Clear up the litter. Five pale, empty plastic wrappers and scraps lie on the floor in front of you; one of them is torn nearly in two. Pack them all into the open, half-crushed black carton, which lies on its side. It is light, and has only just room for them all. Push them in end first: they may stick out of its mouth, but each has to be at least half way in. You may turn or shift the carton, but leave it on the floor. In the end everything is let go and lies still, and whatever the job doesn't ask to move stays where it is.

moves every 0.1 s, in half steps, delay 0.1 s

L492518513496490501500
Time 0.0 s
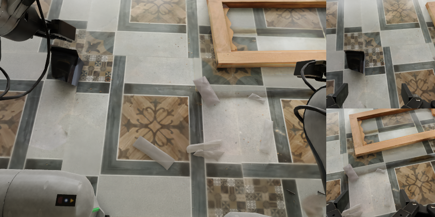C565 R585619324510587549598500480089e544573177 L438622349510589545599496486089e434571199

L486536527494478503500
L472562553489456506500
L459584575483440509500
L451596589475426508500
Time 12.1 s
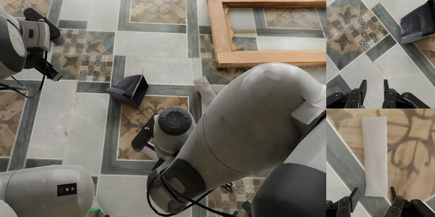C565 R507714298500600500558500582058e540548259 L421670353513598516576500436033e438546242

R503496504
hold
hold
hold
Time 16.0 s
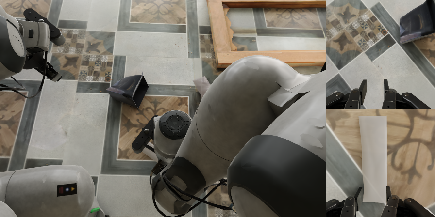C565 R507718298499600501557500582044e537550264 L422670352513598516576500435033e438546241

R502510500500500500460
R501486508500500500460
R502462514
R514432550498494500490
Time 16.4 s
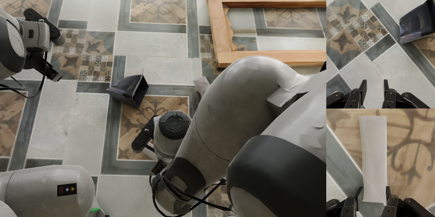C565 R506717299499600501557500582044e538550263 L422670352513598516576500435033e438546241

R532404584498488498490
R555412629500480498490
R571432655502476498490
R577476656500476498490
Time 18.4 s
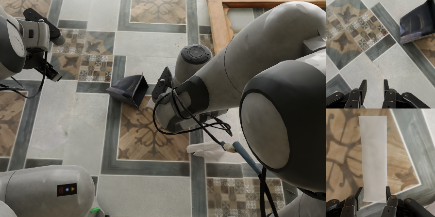C565 R520713339500600500541500591043e544554276 L421670352513598516576500436033e438546241

R501502494
hold
hold
hold
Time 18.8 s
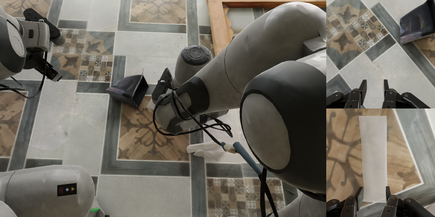C565 R520713338500600500540500591043e544554276 L421670352513598516576500436033e438546241

hold
R481502509
R462502516
R439504526
R422508535500504500490
R413516538
R409524541
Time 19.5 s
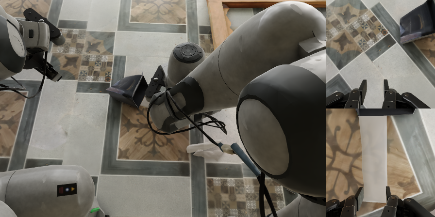C565 R515711340499600501540499592043e543554275 L422670352513598516576500436033e438546241

R417528539
R425530538
R437530534
R444528533
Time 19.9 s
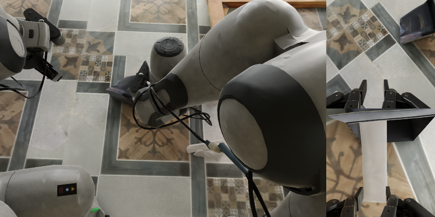C565 R502712345499600501540499592043e539557279 L422670352513598516576500435033e438546241

R452528528
R457526525
R463524520
R466524517
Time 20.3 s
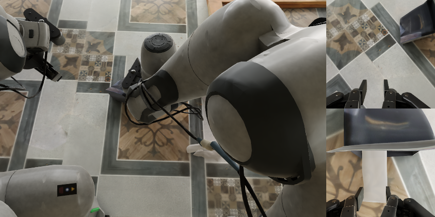C565 R497713348499600501540500592043e536559281 L422670352513598516576500435033e438546241

R470522517
R472522515
R478522512
R481520509
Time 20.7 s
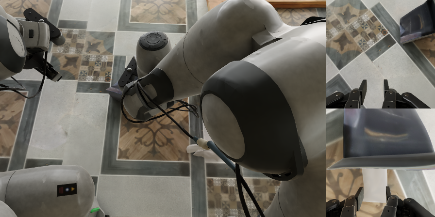C565 R494713349499600501540500591043e535560282 L422670352513598516576500435033e438546241

R485520508
R487520506
R487520506
R487520506
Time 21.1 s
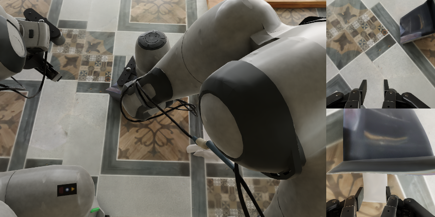C565 R494713349499600501541500591043e535561283 L422670352513598516576500435033e438546241

R489520506
R493514505
R499508506
R503502504
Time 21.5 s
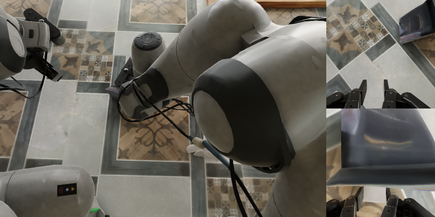C565 R492715350499600500541501591043e533562285 L422670352513598516576500435033e438546241

R505498503
R504496499
R502496498
R502496498
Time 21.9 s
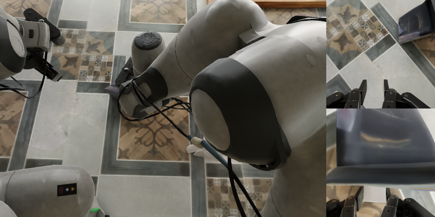C565 R492716351500600500542500591043e533563285 L422670352513598516576500435033e438546241

R501496496
R502496498
R502496498
R502496498
R502496498
R502496498500500500514
R502496498500500500511
R502496498500500500511
R502496498500500500506
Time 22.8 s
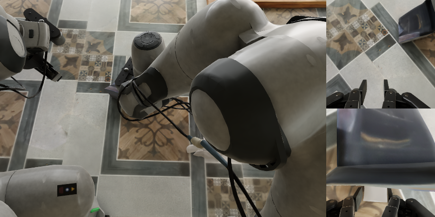C565 R492716351500600500542500591051e533563285 L422670352513598516576500435033e438546241

R501498496
R501500496
R501500496
hold
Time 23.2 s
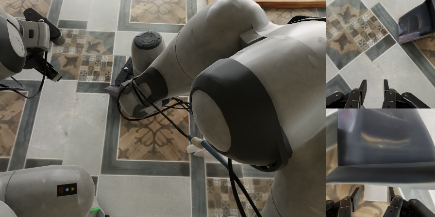C565 R492715350500600500542500591054e533563285 L422670352513598516576500435033e438546241

hold
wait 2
R515480496
R533458489
R575438476500518500500
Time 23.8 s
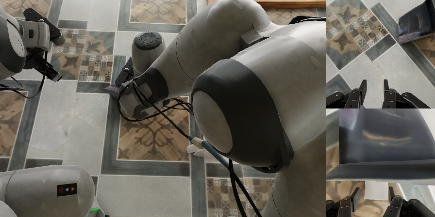C565 R493715350500600500542500591054e534561284 L421670352513598516576500436033e438546241

R614426464500534502500
R646428451500550502500
R661436440500562502500
R664448434500568502500
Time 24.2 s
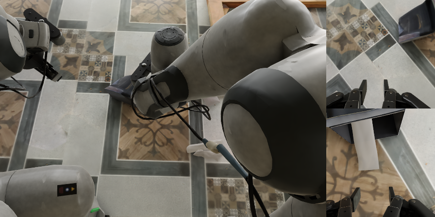C565 R508706346501600500556500583054e541554275 L421670352513598516576500436033e438546241

R659458432501572504500
R655470433501574504500
R654476435503576504500
R652484439505578503500
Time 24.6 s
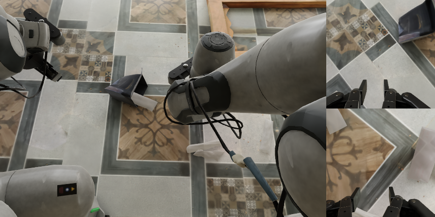C565 R534701337501600498582500558054e550548262 L421670352513598516576500436033e438546241

R653490441507578503500
R653498443506576501500
R655504443506574501500
R655514445506570499500
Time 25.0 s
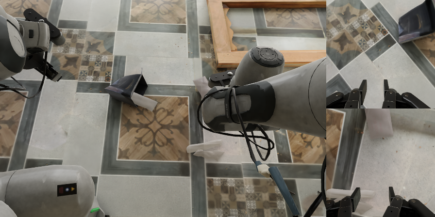C565 R555701328500600497597501526054e556546254 L421670352513598516576500436033e438546241

R657522445506568499500
R644532451506562499500
R633542455506554497500
R606552469504540497500
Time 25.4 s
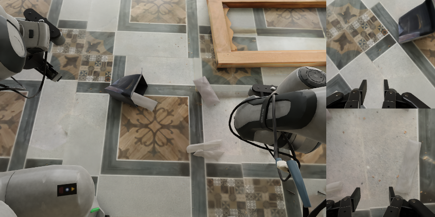C565 R580704316499600499599501488054e561545252 L421670352513598516576500436033e438546241

R584560479504530497500
R561562490502516498500
R550562496501506496500
R537546504
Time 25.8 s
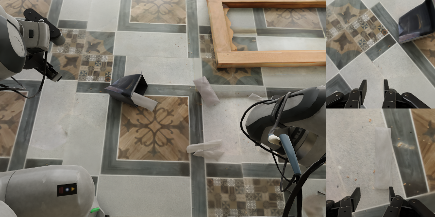C565 R590710311498600500596502471054e564547258 L421670352513598516576500436033e438546241

R530532513
R525518518
R523512519
R523508519
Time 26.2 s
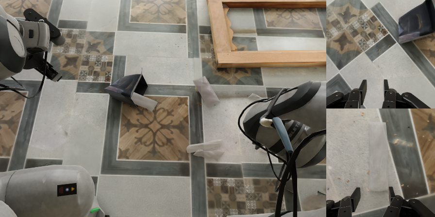C565 R591714310498600499596501471054e565549265 L421670352513598516576500436033e438546241

R523508517
R520508513
R513508508
R507506505
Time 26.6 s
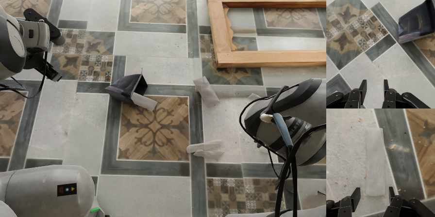C565 R593715311499600501596501472054e565550266 L421670352513598516576500436033e438546241

hold
hold
hold
R498496498
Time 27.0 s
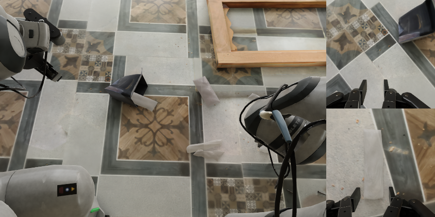C565 R594716312500600500596500472054e566550268 L421670352513598516576500436033e438546241

R498496498
R498496498
R498496498
R498496498
R498496498
R498496498
R500506500500502500500
R500516500500506500500
R500518498
R501520496
R503518493
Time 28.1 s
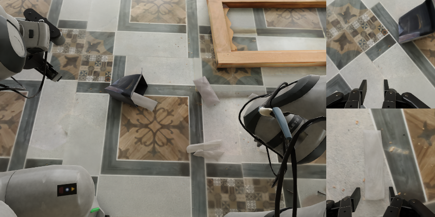C565 R594716312500600501595501469054e566551269 L421670352513598516576500436033e438546241

R503516495
R504514497
R502512498
R502512500
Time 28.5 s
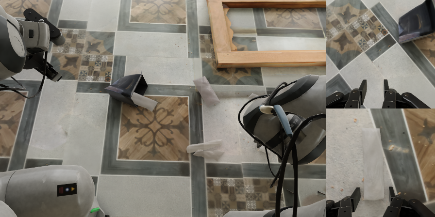C565 R594717312500600501595501469054e566551270 L421670352513598516576500436033e438546241

R502510500
R502504502498498498460
R503498504498498500460
R500500500500500500460
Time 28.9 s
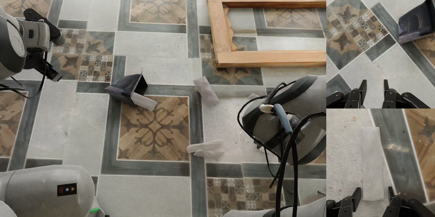C565 R594718311500600501595500469047e566552271 L421670352513598516576500436033e438546241

R500500500500500500460
R498500498498500500468
R497504496498500500469
R497504496498500500469
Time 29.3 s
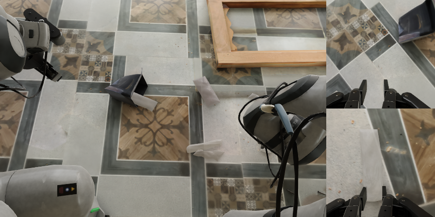C565 R595717312501600502595500469031e566551270 L421670352513598516576500436033e438546241

R490482502498496500469
R481458509498494500490
R448434528498476502490
R410414549501460504490
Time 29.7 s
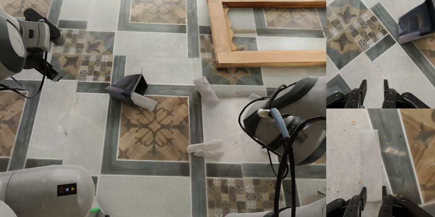C565 R595716313502600501596498473031e565551269 L421670352513598516576500436033e438546241

R375416564501444506490
R357426567501436506490
R352448564499428504490
R354466562496422503490
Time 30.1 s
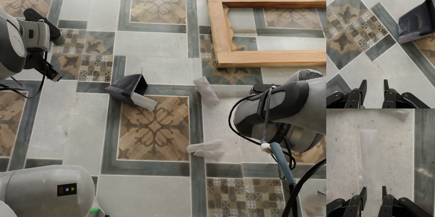C565 R579707323500600503600500501031e561547260 L421670352513598516576500436033e438546241

R359484559496418501490
R363494558494418499490
R365508558494416499490
R367518557494416499490
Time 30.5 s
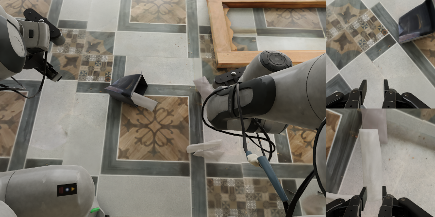C565 R557703333499600503591499542031e555547260 L421670352513598516576500436033e438546241

R365526558494418499490
R365532558493418497490
R365536558493424497490
R369538557493428497490
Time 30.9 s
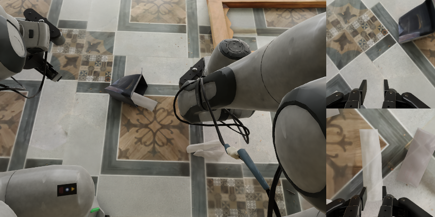C565 R539705341498600503569499573031e550550267 L421670352513598516576500436033e438546241

R392536549493446497490
R415532542493462495490
R454522528495478495490
R480512515495488495490
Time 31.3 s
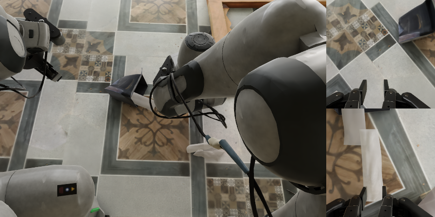C565 R519711348497600501543500590031e543555278 L421670352513598516576500436033e438546241

R497504507495494495490
R504498499497496494490
R506494499497496494490
R506494497497496494490
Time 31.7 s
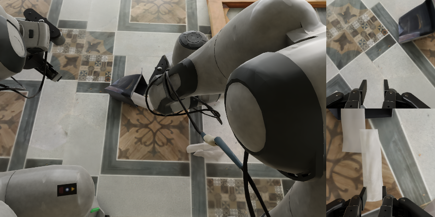C565 R517713350497600501540501592031e542557280 L421670352513598516576500436033e438546241

R506494497
R504494499
R502494498
R500496498
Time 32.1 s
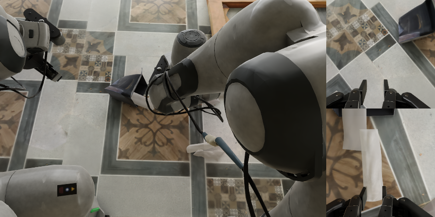C565 R517712350499600499538501592031e542557280 L421670352513598516576500436033e438546241

R500496498
R500496498
R500496498
R502496498
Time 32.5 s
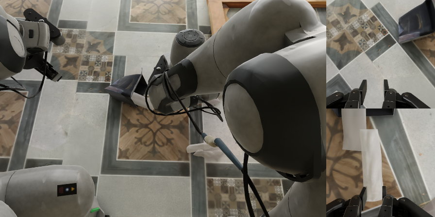C565 R517712350500600499539501592031e541557280 L421670352513598516576500436033e438546241

R481498509
R460500518
R438502530
R421508539
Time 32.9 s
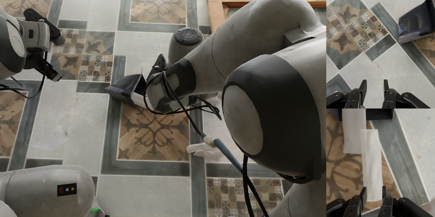C565 R515711351500600500539500592031e540557280 L421670352513598516576500436033e438546241

R418518543
R420526543
R431530539
R439532536
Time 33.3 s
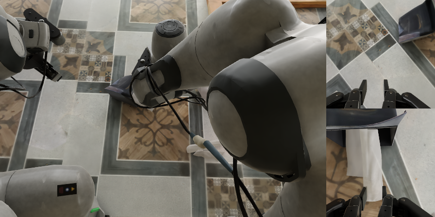C565 R504710356500600500539500592030e537559282 L421670352513598516576500436033e438546241

R450530532
R456526527
R463524522
R467522519
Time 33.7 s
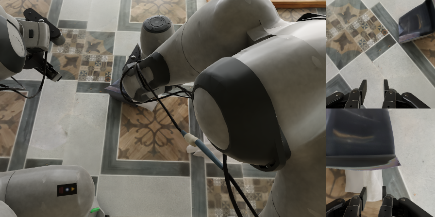C565 R497711360500600500539500592030e534562285 L421670352513598516576500436033e438546241

R470522515
R474522512
R479522509
R485522506
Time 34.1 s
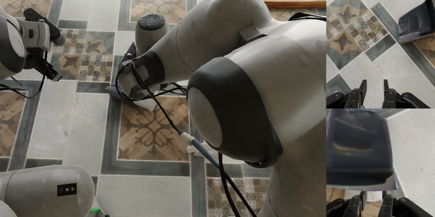C565 R494711361500600500539500592030e532564286 L421670352513598516576500436033e438546241

R488520504
R490520504
R490520504
R492518503
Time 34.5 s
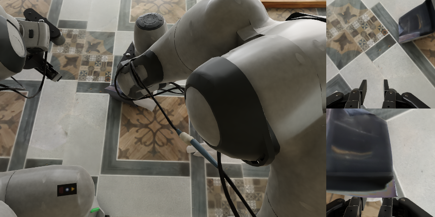C565 R493712362500600500539500592030e532564287 L421670352513598516576500436033e438546241

R494514503
R499508504
hold
hold
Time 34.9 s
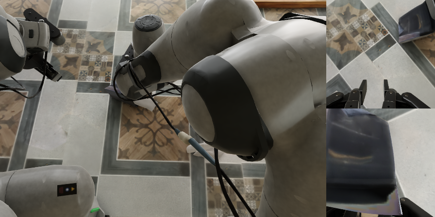C565 R492714362500600499539501592030e531566288 L421670352513598516576500436033e438546241

hold
hold
hold
hold
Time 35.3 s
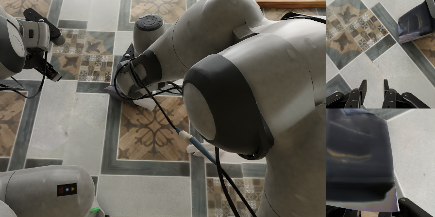C565 R493714362500600499539501592030e532566288 L421670352513598516576500436033e438546241

R500498498502500502514
R500498498502500502511
R500498500502500502511
R502498498502500500505
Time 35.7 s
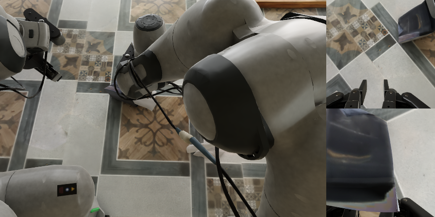C565 R492714362500600499539501592036e532566288 L421670352513598516576500436033e438546241

R501498496
R501500496
R501500496
R501498496
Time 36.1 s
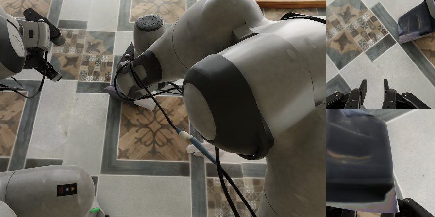C565 R492714363499600500539500592041e532566288 L421670352513598516576500436033e438546241

R501498496
R502496498
R502496498
R515472494
R531450489
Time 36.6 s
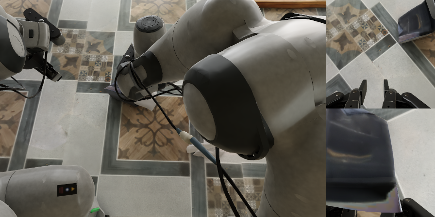C565 R492714362500600500539500592041e532566288 L421670352513598516576500436033e438546241

R576424482500518502500
R618408475500534502500
R657416469499552504508
R676430462499566504508
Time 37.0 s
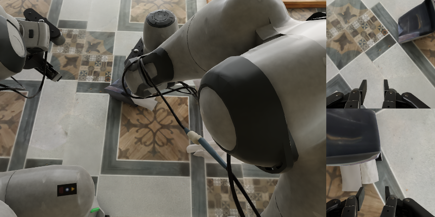C565 R502706362499600503548498588042e537560283 L421670352513598516576500436033e438546241

R682462459499572506520
R678488460499576508513
R657524469501570508517
R642548478503566506508
